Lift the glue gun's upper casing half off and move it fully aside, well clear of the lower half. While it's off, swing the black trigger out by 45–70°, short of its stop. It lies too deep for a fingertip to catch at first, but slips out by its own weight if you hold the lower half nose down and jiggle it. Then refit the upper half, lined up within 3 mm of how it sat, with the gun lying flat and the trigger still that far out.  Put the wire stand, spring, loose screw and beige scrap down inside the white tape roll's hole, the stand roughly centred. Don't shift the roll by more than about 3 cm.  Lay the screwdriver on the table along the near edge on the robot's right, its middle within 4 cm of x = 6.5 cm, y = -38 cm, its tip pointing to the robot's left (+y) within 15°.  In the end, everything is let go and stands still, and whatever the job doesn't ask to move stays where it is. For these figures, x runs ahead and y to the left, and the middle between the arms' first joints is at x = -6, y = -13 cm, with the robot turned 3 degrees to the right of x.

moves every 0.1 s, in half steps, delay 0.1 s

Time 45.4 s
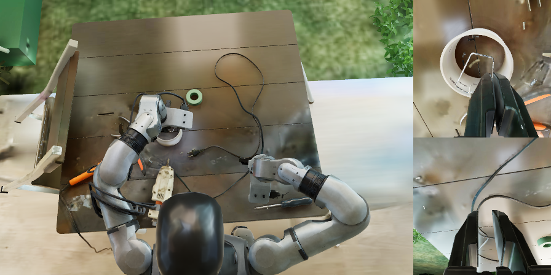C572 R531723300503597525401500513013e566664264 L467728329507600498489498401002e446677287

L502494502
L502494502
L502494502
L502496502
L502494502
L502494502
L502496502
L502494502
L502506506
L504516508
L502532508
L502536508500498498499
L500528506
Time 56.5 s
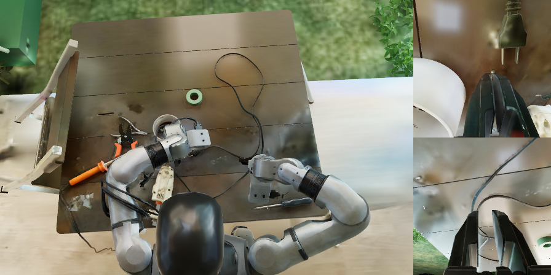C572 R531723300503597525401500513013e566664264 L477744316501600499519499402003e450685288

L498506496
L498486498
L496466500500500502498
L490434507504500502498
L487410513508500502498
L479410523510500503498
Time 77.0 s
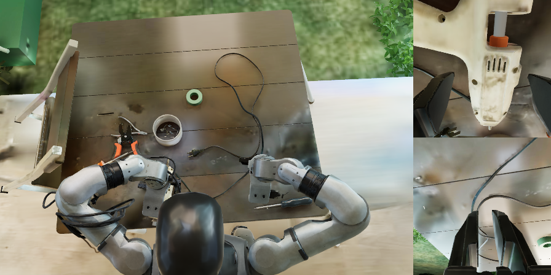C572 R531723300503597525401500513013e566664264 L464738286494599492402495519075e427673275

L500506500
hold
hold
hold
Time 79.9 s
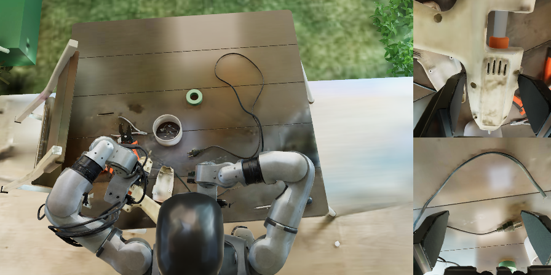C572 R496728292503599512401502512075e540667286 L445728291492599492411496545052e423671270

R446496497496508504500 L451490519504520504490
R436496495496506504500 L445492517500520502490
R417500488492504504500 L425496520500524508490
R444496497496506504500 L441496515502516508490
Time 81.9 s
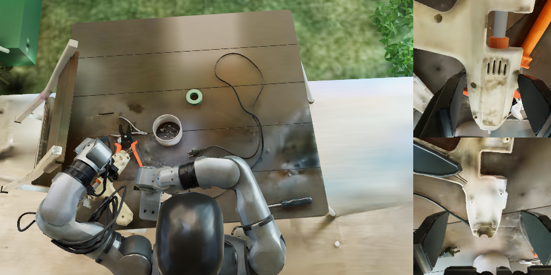C572 R463731286501600501401501517075e508671284 L427725297491599495425496565052e424661265

R496494502 L498496504
R496494502 L498496504
R496494502 L498496504
R498494502 L500496504
R496494502 L500496504
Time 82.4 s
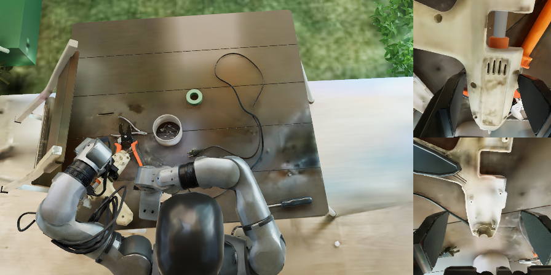C572 R463731286501600501401501517075e508671284 L427725297490599495425496565052e424661265

R496494502 L500498504
R498494502 L500498504
R498494502 L498498504
R498494502 L500498504
R498494502 L500498504
R498494502
R498494500
R498494500
R498496500
R500508506
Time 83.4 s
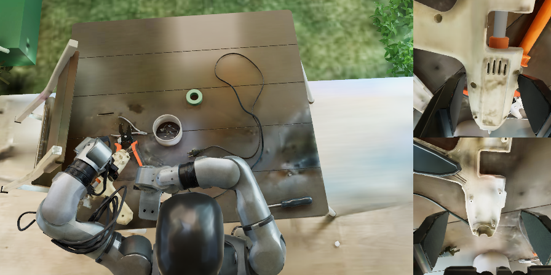C572 R463730286501600501401501517075e508671284 L427725298490599496425495565052e424661265

R499520510498502502500
R501534512
R501538510
R501536510502502500500
R499530510
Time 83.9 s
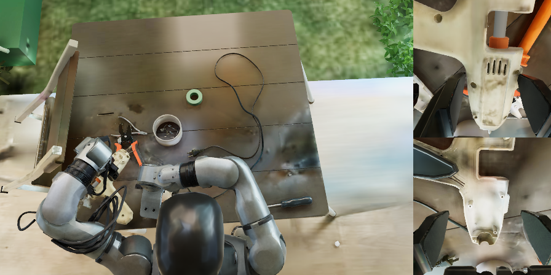C572 R463735286500600498402501518075e508674285 L427725298490599496424495565052e424661265

R500524508
R500520506
R502518504
R502516504
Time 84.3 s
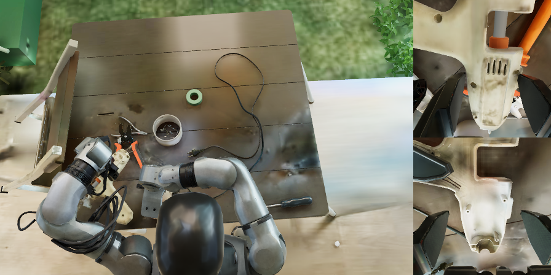C572 R463739287500600498402500520075e507676285 L427725298490599496424495565052e424661265

R502516504
R500516502
R500512502
R500508502
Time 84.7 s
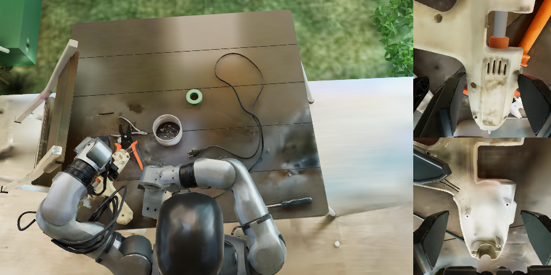C572 R463742287500600498402500519075e507678285 L427725298490599496424495565052e424661265

R502504504
hold
hold
hold
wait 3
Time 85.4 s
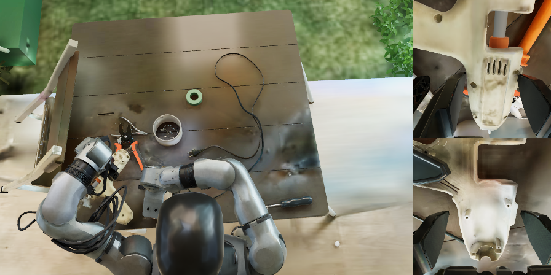C572 R463742287500600499402500519075e507678285 L427725298490599496424495565052e424661265

hold
hold
R500500500500500500460
R500500500500500500460
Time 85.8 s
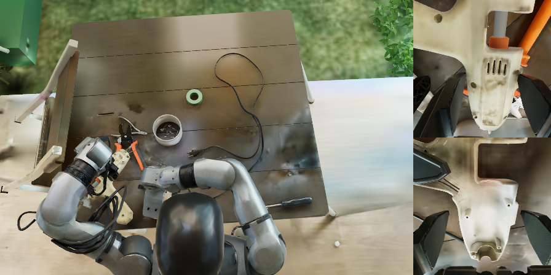C572 R463742287500600499402500519069e507678285 L427725298490599496424495565052e424661265

R500500500500500500460
R498500500500500500460
R498500500500500500460
R498500500500500500460
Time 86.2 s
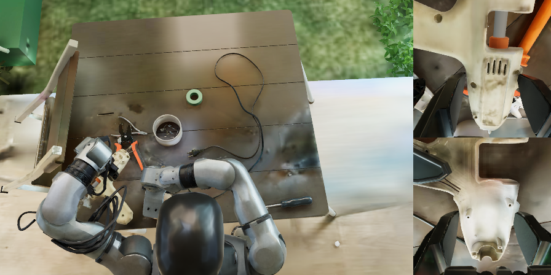C572 R463742287500600499402500519053e507678285 L427725298490599496424495565052e424661265

R500488500
R500474500
R500458502494504506490
R500452502485508509490
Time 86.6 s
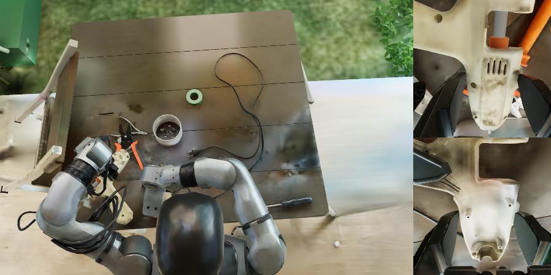C572 R463740289500600500402500519053e508677285 L427725298490599496424495565052e424661265

R502450504475514517490
R500448506469516520490
R501448510465520524490
R499448510465518524490
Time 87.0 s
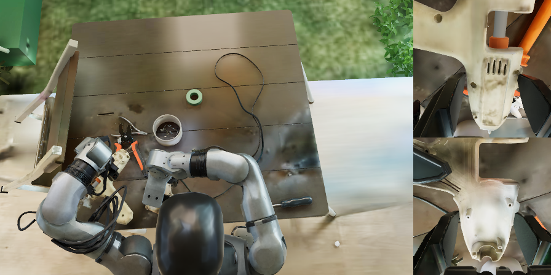C572 R465732291490599488404494529053e514675287 L427725298490599496424495565052e424661265

R499450510465518526490
R497450510465518526490
R498454508463520526490
R496456506464520528490
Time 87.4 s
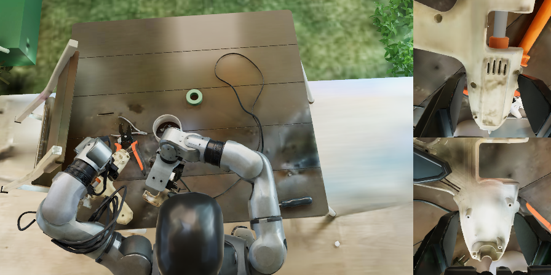C572 R466726294475592471410489542053e521677289 L427725298490599496424495565052e424661265

R494466504464520528490
R494470502464520528490
R492474500464520528490
R492472502464520528490
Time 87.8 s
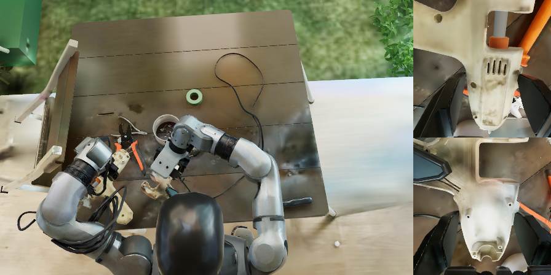C572 R467722296458580458418488556053e525681289 L427725298490599496424495565052e424661265

R490474499464520528490
R490472499464520528490
R494472502466520530490e520516497
R492470502466520530490
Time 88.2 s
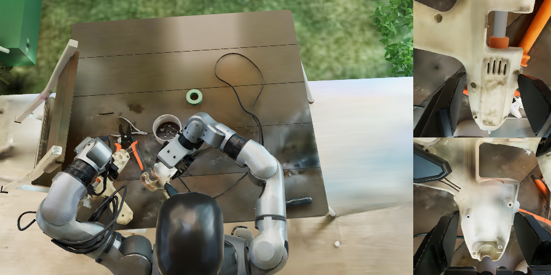C572 R467721297442564449429490569053e529686289 L427725298490599496424495565052e424661265

R494472502466520530490
R492476502464520528490
R492470504466520530490
R492468506466520530490
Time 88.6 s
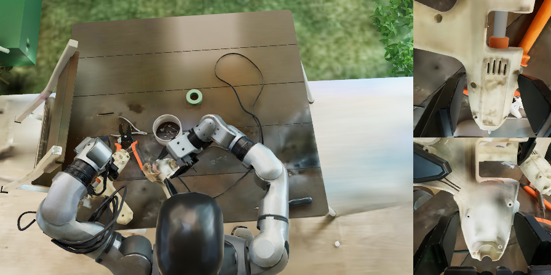C572 R467719298427544448440495580053e533690288 L427725298490599496424495565052e424661265

R494468506466520530490
R494466506466520530490
R494468508466522530490
R494468506468520528490
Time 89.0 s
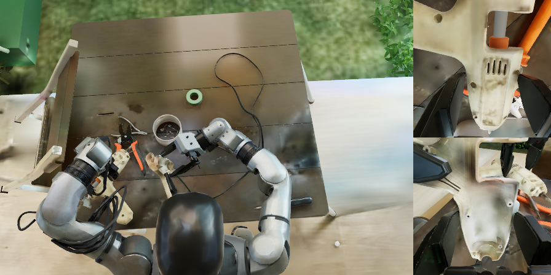C572 R467717299415523452452504587053e536696286 L427725298490599496424495565052e424661265

R494468504473516527490
R496470504477512523490
R494434500481508515490
R494398500484502507490
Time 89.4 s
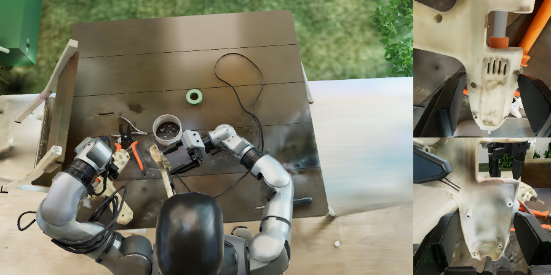C572 R467715301409506460461513591053e538699284 L427725298490599496424495565052e424661265

R494442494486498503490
R491506487486496503490
R494548492488498501490
R498492498490498499490
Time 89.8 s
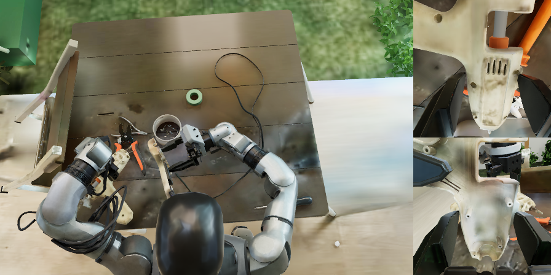C572 R466711301408503461462521590053e540697285 L427725298490599496424495565052e424661265

R498428498490498497490
R498452494488496499490
R493508488486496503490e488522495
R494548492488496503490e477544489
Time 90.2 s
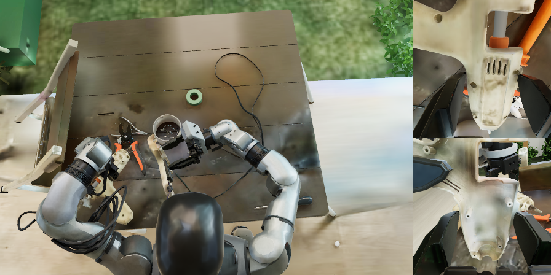C572 R467708301408503461463528589053e541695285 L427725298490599496424495565052e424661265

R498490500492498500490
R498422502492498498490
R498448496490498497490
R493506488486496503490
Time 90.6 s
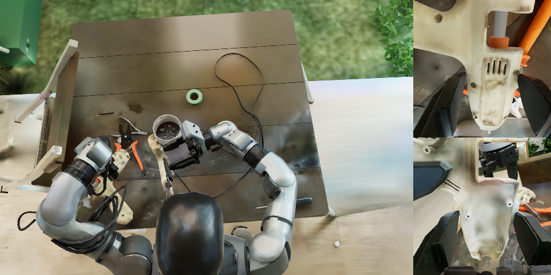C572 R467709302408505462465534587053e540697285 L427725298490599496424495565052e424661265

R494548492488496503490
R496492496492498500490
R498428498492498498490
R498450492488496499490
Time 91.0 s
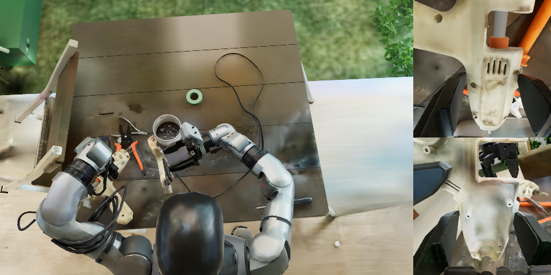C572 R467712302408504462466540585053e539699284 L427725298490599496424495565052e424661265

R493506488486494503490
R494548492488496501490
R498494496492498500490e496508498
R498428496490498497490e510476507
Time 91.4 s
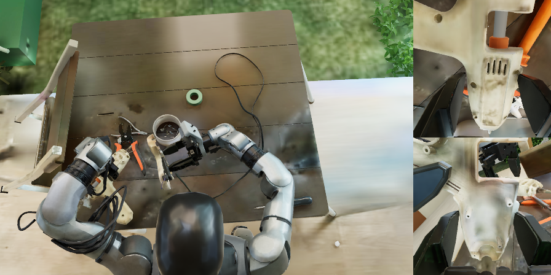C572 R466713301408503461467548581053e539698285 L427725298490599496424495565052e424661265

R498436494492498500490
R495476490492496504490
R494508492494496506490
R494512494496496504490
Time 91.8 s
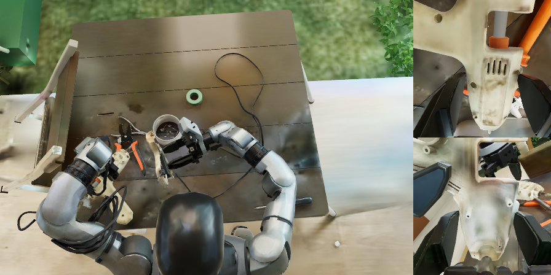C572 R467708301408503461468552579053e540697285 L427725298490599496424495565052e424661265

R496512494
R496508494
R496506494
R496506494498496504490
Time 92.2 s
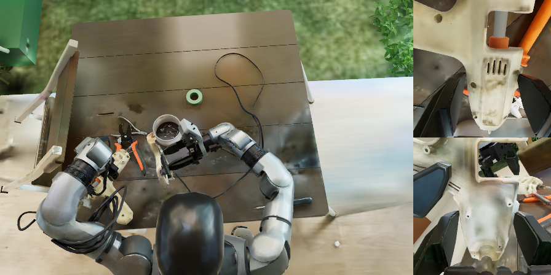C572 R467712301408503461469554578053e538699285 L427725298490599496424495565052e424661265

R496506494
R496504494
R496498494
R496492492
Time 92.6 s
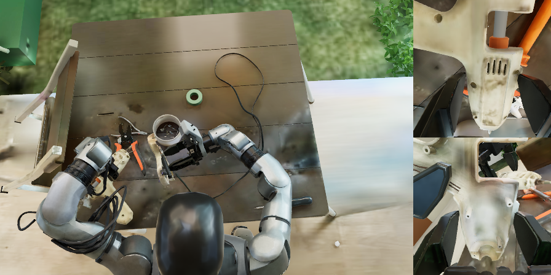C572 R467714301408503461469555578053e537700284 L427725298490599496424495565052e424661265

R496490492
R496488492
R496488494
R496488494
R496488494
R496488492
R496488492
R494490494
R496490496
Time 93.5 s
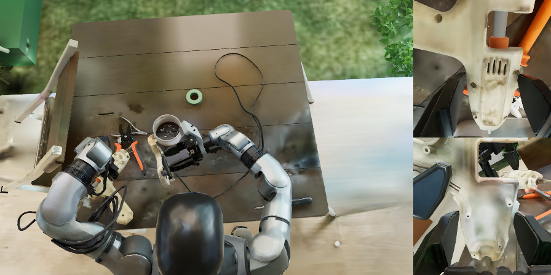C572 R467714301408502460468555577053e537700284 L427725298490599496424495565052e424661265

R496490496
R498490496
R496490496
R498490496
R496490496
R496490496
R496492496
R496490496
R496490496
R496492494508492500490
R496494494514488497490
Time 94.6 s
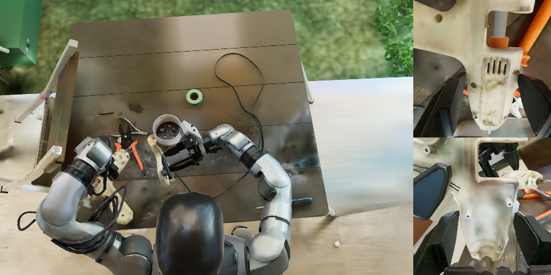C572 R467714301408502460468554577053e537699284 L427725298490599496424495565052e424661265

R496500492525480491490
R497502490529476490490
R497506490533474488490
R499506490535472488490
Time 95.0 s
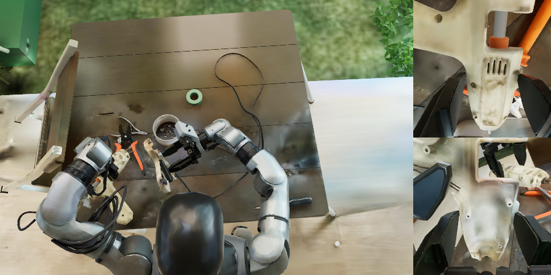C572 R466715300413513452462545581053e534696286 L427725298490599496424495565052e424661265

R499506490535472486490
R499506490535472486490
R500508492535472486490
R500508492535472488490
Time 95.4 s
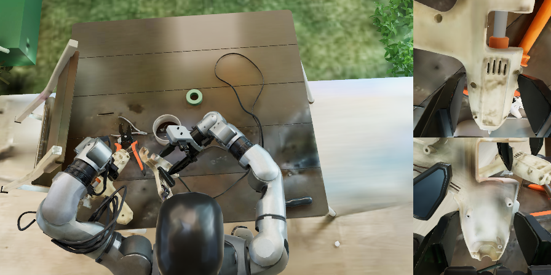C572 R466716299424531443452533582053e530692288 L427725298490599496424495565052e424661265

R500508492535472488490
R498508492535472486490
R498508492537472486490
R500508494537472486490
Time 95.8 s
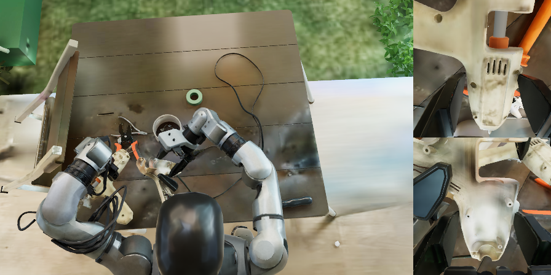C572 R466718297437549440441520578053e525688289 L427725298490599496424495565052e424661265

R500508494535472486490
R498506492535472486490
R498508494535472486490
R500508494535472486490
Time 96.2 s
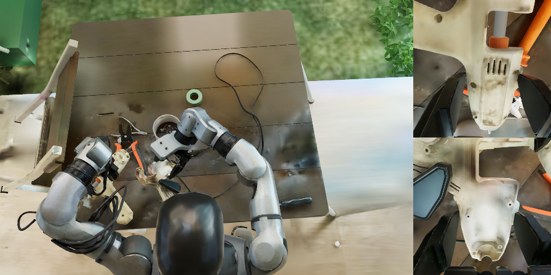C572 R466719297451566443431510571053e522684289 L427725298490599496424495565052e424661265

R500508494537472486490e484462499
R500506494537474486490e486458497
R499510490533474486490
R499516488531474486490
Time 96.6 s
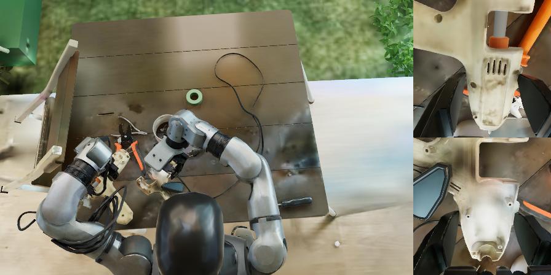C572 R466721296467582453420502560053e519678289 L427725298490599496424495565052e424661265

R499524490533474486490
R497528488535472486490
R495534486535474486490
R495536486537474486490
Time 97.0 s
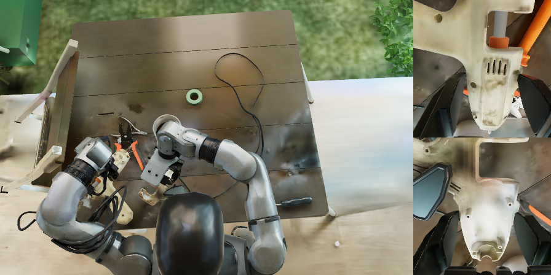C572 R465725293480591465411499546053e516675288 L427725298490599496424495565052e424661265

R497538486537474486490
R497540488537474486490
R497540488535476486490
R497538490533478486490e465488484
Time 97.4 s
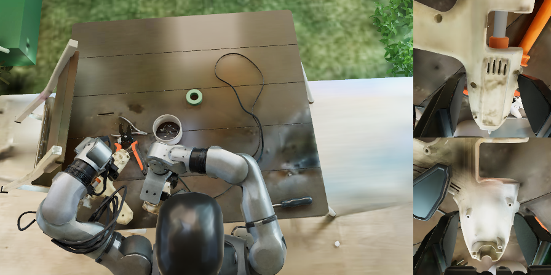C572 R464732289493598482405498531053e512673286 L427725298490599496424495565052e424661265

R498524496523486491490
R500522500516492493490
R500524504512496497490
R498524502512494497490
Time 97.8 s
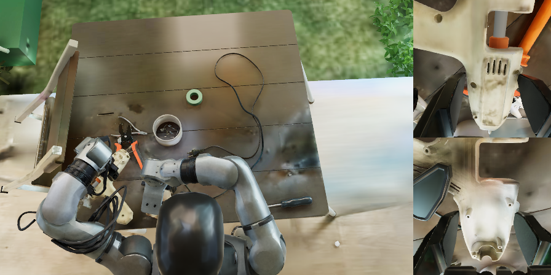C572 R464737287499600494402500521053e508672285 L427725298490599496424495565052e424661265

R500520504510496499490
R502518504
R502516504
R500514504
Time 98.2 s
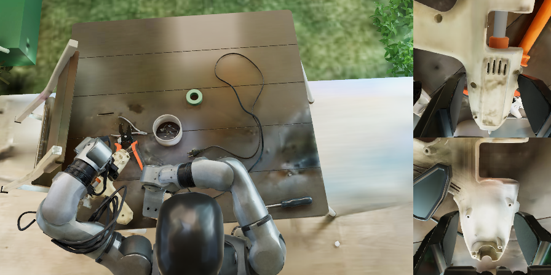C572 R464740287500600499402500518053e506673284 L427725298490599496424495565052e424661265

R500514504
R500514506
R500508506
R500504506
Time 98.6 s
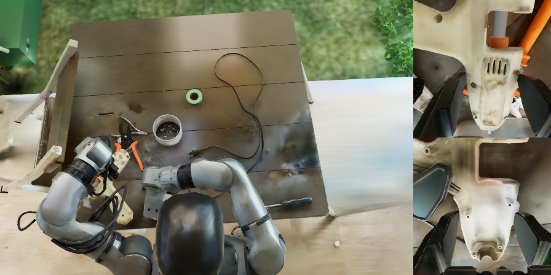C572 R464742287500600499402501518054e506675284 L427725298490599496424495565052e424661265

R502504506
R502504506
R502504506
R502504506
R502504506
R502504506
R502504504
R502504504
R502504504
R502504504
R502504504
R500504504502502500514
R500504504502502500513
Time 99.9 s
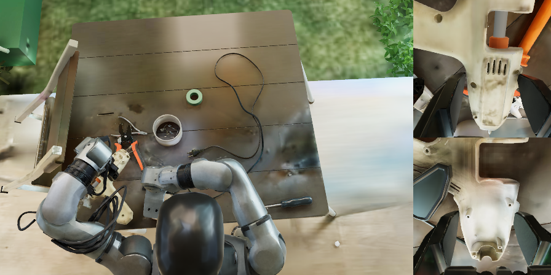C572 R463742287500600499402500518054e506675284 L427725298490599496424495565052e424661265

R502502504500502500511
hold
hold
hold
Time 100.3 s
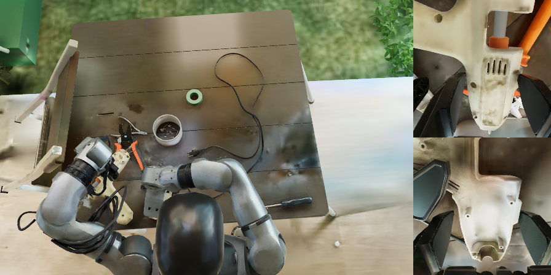C572 R464743288500600500402500519065e506675284 L427725298490599496424495565052e424661265

R498484500
R498472500
R504452498
R512442493
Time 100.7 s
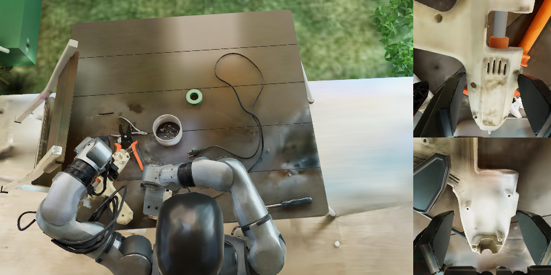C572 R464740289500600500402500519065e507673284 L427725298490599496424495565052e424661265

R536444492
R557452491
R547470490
R551484487498496498500
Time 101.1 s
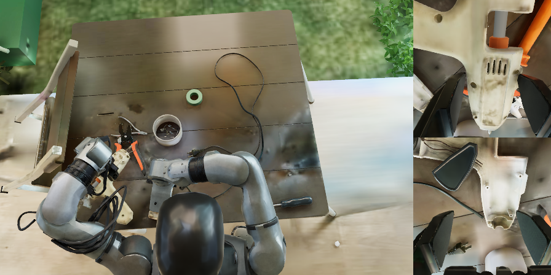C572 R471731290500600501402500520065e514666286 L427725298490599496424495565052e424661265

R561490487
R576488494e572486506
R579492492500494498500e576492502
R576492494502492500500
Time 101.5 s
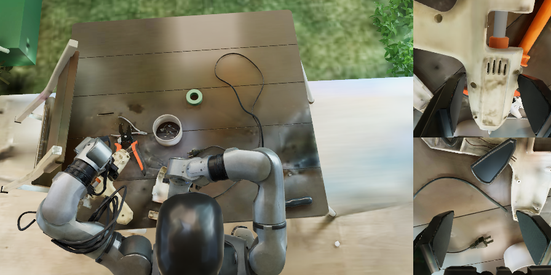C572 R482729289500600499402500521065e525662286 L427725298490599496424495565052e424661265

R576492494502492498500
R579496492500494498500
R581496492498494498500
R580496494498494498500
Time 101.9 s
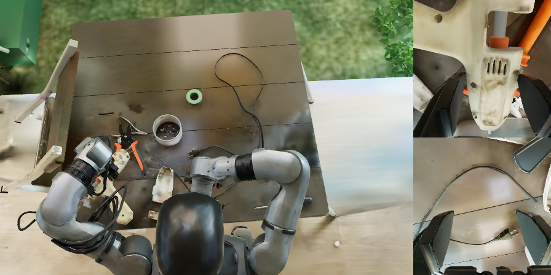C572 R496727290500600501402500520065e539661284 L427725298490599496424495565052e424661265

R581496492498492498500
R581496492498492498500e576510460
R581496490498492496500e572514456
R575496492500492498500
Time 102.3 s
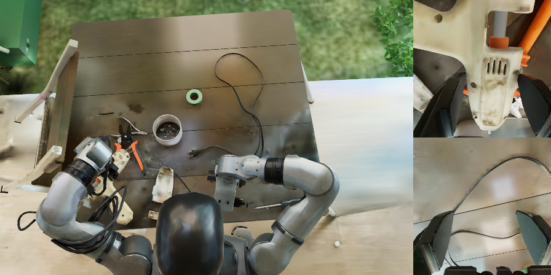C572 R511726290500600500402500520065e552660277 L427725298490599496424495565052e424661265

R564492495502492498500
R556496495500492498500
R546498492498492498500
R530500496498496498500
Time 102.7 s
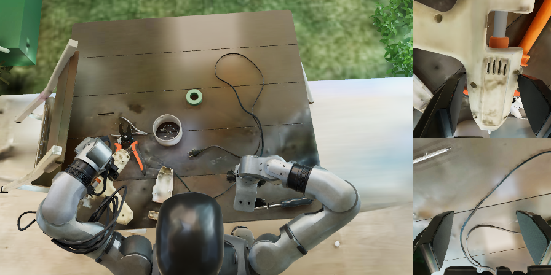C572 R522724290500600502402499518065e562662269 L427725298490599496424495565052e424661265

R524500495
R522502495
R522502497
R518502497
